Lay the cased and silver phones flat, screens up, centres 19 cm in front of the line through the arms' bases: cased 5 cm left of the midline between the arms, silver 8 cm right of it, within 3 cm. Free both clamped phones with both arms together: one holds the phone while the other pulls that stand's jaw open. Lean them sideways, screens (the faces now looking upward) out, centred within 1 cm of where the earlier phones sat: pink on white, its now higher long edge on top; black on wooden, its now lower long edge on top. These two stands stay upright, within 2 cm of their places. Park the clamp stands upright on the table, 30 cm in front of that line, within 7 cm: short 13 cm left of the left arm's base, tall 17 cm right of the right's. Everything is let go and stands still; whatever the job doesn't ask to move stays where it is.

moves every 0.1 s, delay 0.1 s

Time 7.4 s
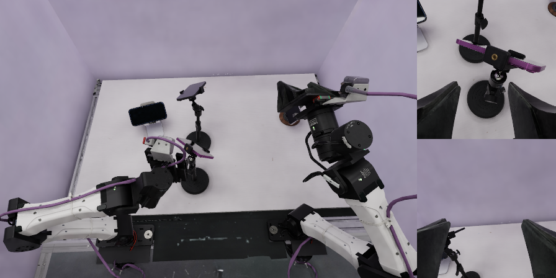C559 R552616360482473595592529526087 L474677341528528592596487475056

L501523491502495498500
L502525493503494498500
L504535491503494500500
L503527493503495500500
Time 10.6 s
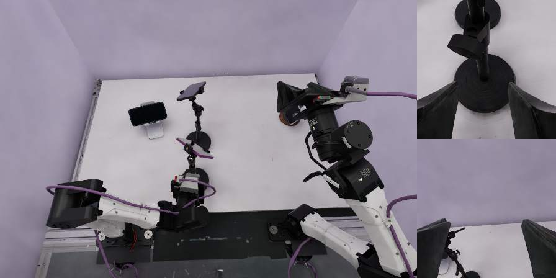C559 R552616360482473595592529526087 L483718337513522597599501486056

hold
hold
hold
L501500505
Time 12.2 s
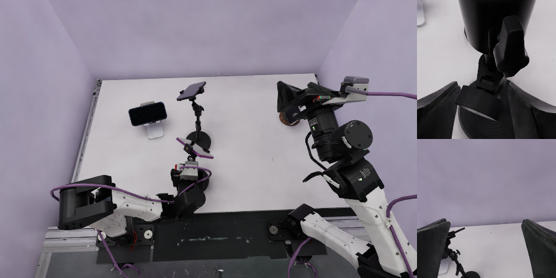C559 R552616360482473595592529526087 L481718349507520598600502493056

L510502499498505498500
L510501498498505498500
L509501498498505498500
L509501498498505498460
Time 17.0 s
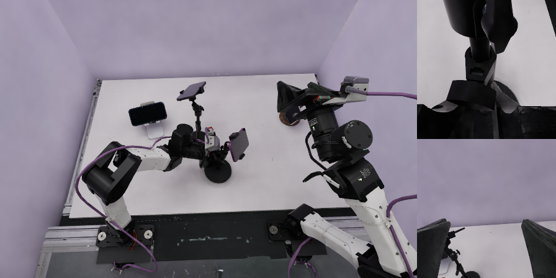C559 R552616360482474595592529526087 L513718356596527499501496400015

L507500498502504494490
L506502498501503496490
L505505498501502497490
L505507498500501497490
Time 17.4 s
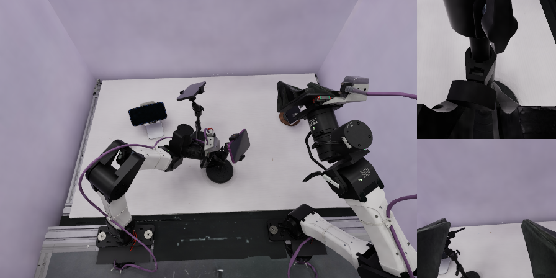C559 R552616360482474595592529526087 L514718356597524496497497400015

L505507498
L504506498
L503506499499499499540
L502506499499499499540
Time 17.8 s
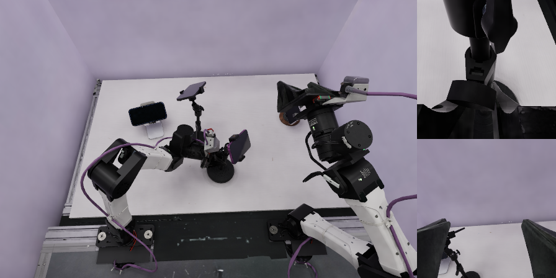C559 R552616360482474595592529526087 L515718356597523495495498400017

L502506499499499499537
L503500500
L504495502502499497500
L505491504503499496500
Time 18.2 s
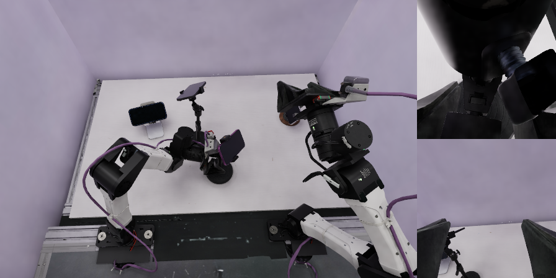C559 R552616360482474595592529526087 L514722355597525495496495400055

L505491504503499496500
L504492502503500497500
L503495501
L502498499
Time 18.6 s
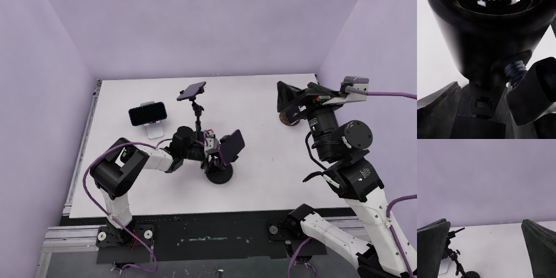C559 R552616360482474595592529526087 L515720356597523496497497400055

hold
hold
hold
hold
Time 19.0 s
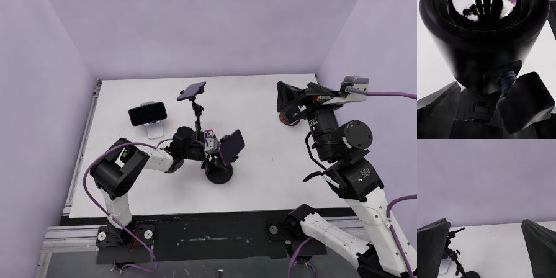C559 R552616360482474595592529526087 L515720356597522496497498400055

R499506503496499501500 L492496501
R497513506493498503500 L484492502501500499500
R495522511487496505500 L471490503
R493528513484494507500 L460487501
R491534514480492510500 L460482500499496500500
R489534512478490512500 L466481494496491502500
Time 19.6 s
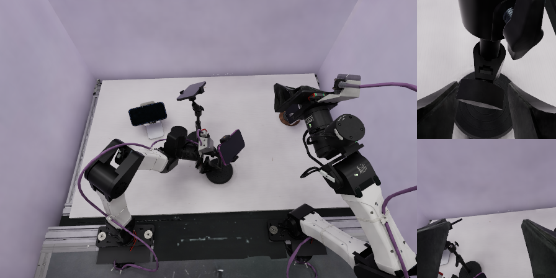C559 R551624365482485597592533522087 L508719357597522499500496400055

R488533509477489514500 L476485488492487503500
R488530508476489515500 L481490489489481504500
R487528506476489515500 L485494491486477504500
R486527505477489516500 L488496491484475503500
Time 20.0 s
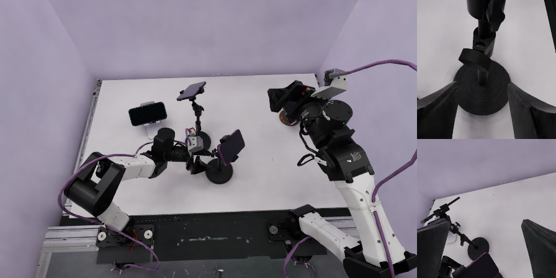C559 R550637371477508597587545517087 L500714354597524510512493401055

R486526503477489516500 L493493490484474502500
R487527502477489516500 L495491489485472501500
R488523501478490516500 L499488486485471500500
R489520501478491516500 L500487483485470498500
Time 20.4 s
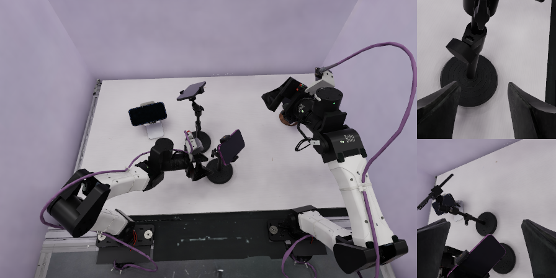C559 R548651375468532589581558508087 L500711349592527527533481407055

R489520501478491516500 L500486484485469497500
R490520501478491516500 L499487485485468497500
R491521500478491517500 L498486487485467496500
R491520500479491517500 L497486488486466496500
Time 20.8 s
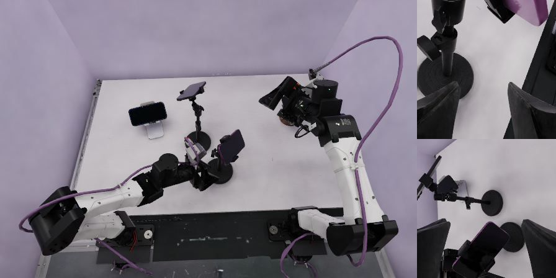C559 R547662378459549577573568496087 L503705339586527543550469419055

R491519501479491517500 L496483490487466495500
R491518501479491516500 L496477492489465494500
R491517502479491517500 L495470494491465491500
R491517502479492517500 L494468493492464490500
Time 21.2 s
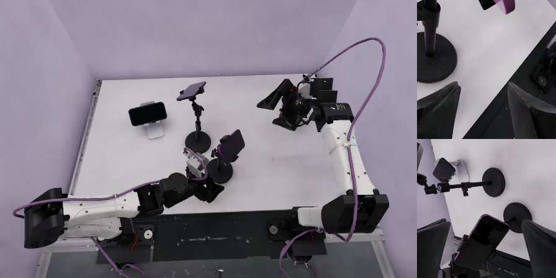C559 R546673380448561560565574482087 L506703329576531558565459437055

R492518502479492517500 L490470492492464489500
R492518502479492517500 L488472491493464489500
R492518502479492517500 L488472494496465487500
R492519502479492517500 L488473496500466487500
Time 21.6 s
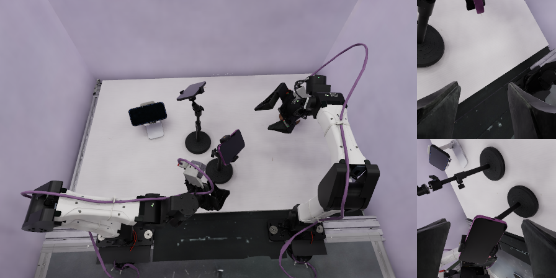C559 R545684383437566541556575465087 L508694321563529572573446458055

R492518501480492517500 L493482516502473490500
R492518502480493518500 L500488533503479493500
R491517500480495519500 L503495543503486496500
R489515499480496519500 L507494542503490496500
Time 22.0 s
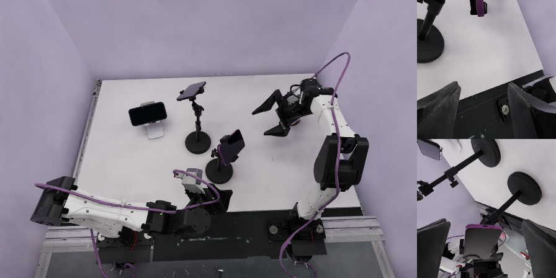C559 R544695385429566524550572452087 L509692320551525582575440472055

R482506493486497516500 L507492526503496497500
R477496490492498512500 L505493512
R476488488497499509500 L502494504
R475488487498499508500 L500497503
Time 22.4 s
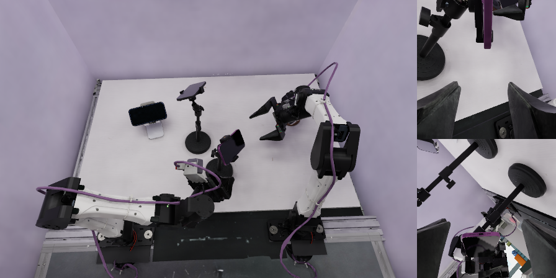C559 R542703385421561511544567440087 L510691330544522587575437478055

R481486490500500507500 L499499504
R484482492501501506500 L498499504501500503500
R487482493502501505500 L498500504
R486483492502500505500 L498500503
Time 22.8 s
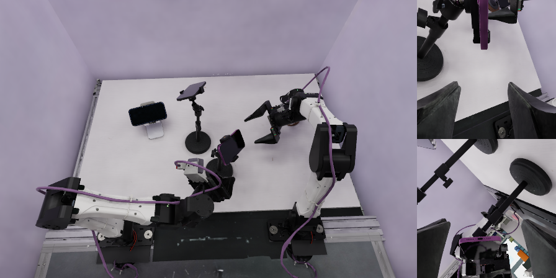C559 R537705382420559509543566438087 L511690330545522586574437477055

R485484491501500505500 L498500502
R486485491501500505500
R486485491501500505500
R489484492501500505500
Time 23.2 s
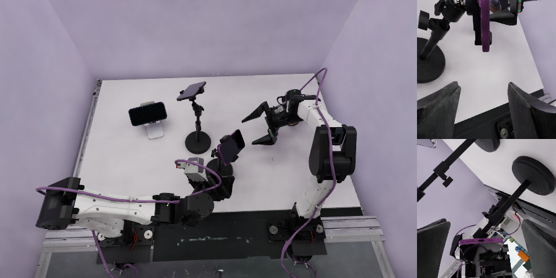C559 R534704381420559509542567439087 L510690330545522587575438477055

R491484494501500505500
R493485495501500504500 L500498500
R494485495501500504500 L500497500
R494485494501500504500 L501497500
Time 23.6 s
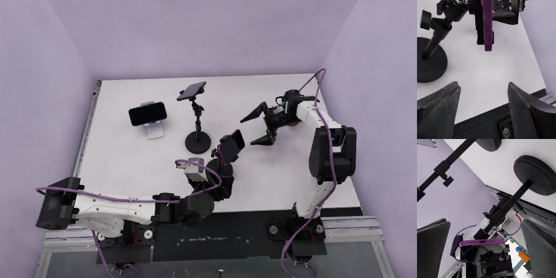C559 R533704381420559509542567438087 L510691330545523587576440477055

R494485494501499504500 L501496500
R495487494501499504500 L501496500
R496491496501499503500 L501496500
R498496498 L501496500
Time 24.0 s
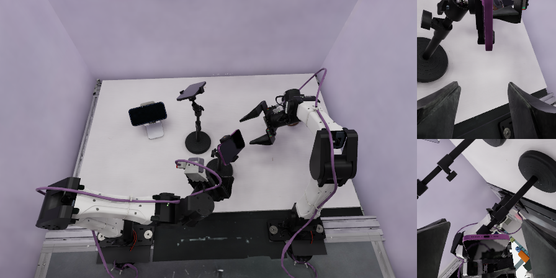C559 R532701379418557510540569440087 L510691330544523587576440477055

L501497500
L500498500
hold
R501502499
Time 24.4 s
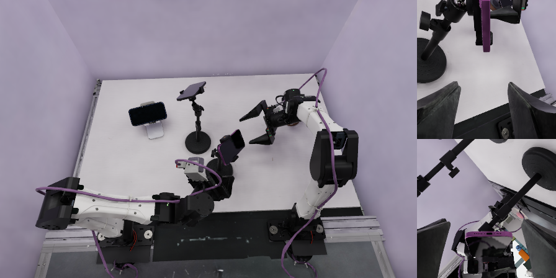C559 R531700379417556510540569440087 L510690330545522587576439477055

R501502499
R501502499
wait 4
R497500494499501501500 L502501506
R493498488 L504502512
R489496483501502502500 L507502517
R486489484504502502500 L510503517500501499500
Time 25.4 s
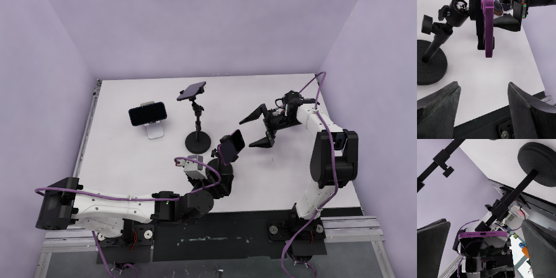C559 R531702377417556508539567437087 L510690332544522587576438478055

R484486487506502502500 L513505515
R484486491505502501500 L515505514500503500500
R486489495504502501500 L516504514501503500500
R488492496503502500500 L517503514501503500500
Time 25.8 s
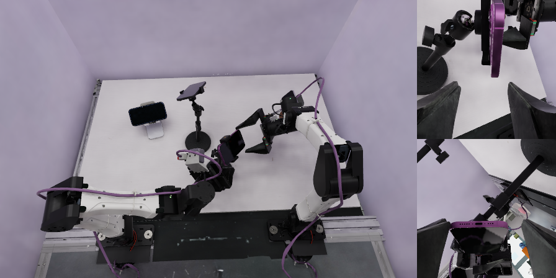C559 R527699369417555509538568438087 L511691338543523587575438480055

R491494498503502500500 L517501514501503500500
R492495499503502500500 L517500514502503500500
R492495500504502499500 L516500513502503499500
R493496501504502499500 L515501512502503500500
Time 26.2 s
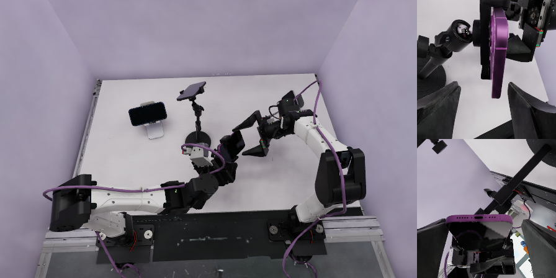C559 R524697366416554508537568437087 L513693343543524587576438480055

R495497503504502499500 L512500508501503500500
R497498505504502498500 L512498507502503499500
R498499506504502498500 L511498506502503499500
R498500506504502498500 L511499506
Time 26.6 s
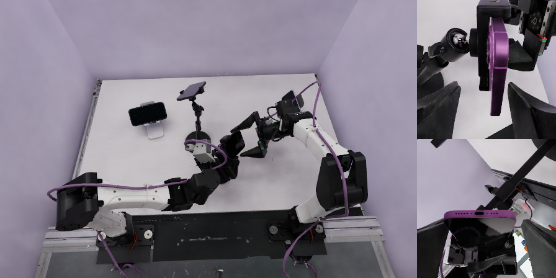C559 R522696364415553508537568437087 L516694347544524587575438479055

R499500506504502498500 L510501507
R500500507504502498500 L511499507
R500500507504502497500 L509499505
R500500507505502497500 L509499504
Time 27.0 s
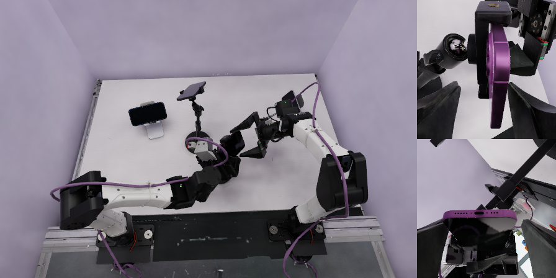C559 R521696363415553508536568437087 L517694349544524587575438479055

R500500507505502497500 L508499504
R500500507504502498500 L508499503
R501500505503501499500 L507499503
R500501504 L506499501
